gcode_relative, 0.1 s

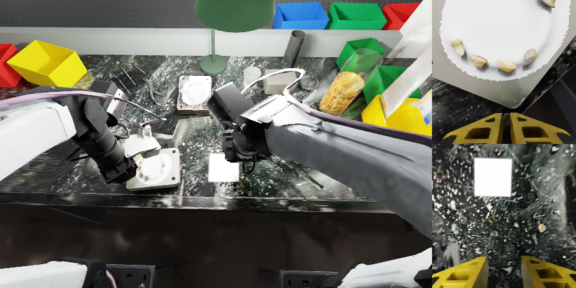R 305 -58 81, 33 -2 -94, 5 -100 4, 25. L 237 229 82, -4 1 -100, -78 -62 3, 5. Camera 56 -1 559, 49 2 -87, 3 -100 -1

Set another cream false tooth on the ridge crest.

T1 G91 G1 X3.0 Y-10.2 Z-4.4 A0.1 B0.0 C1.6 S26.3
T2 G91 G1 X1.0 Y-10.0 Z-0.3 A0.0 B-0.2 C-1.8 S1.2
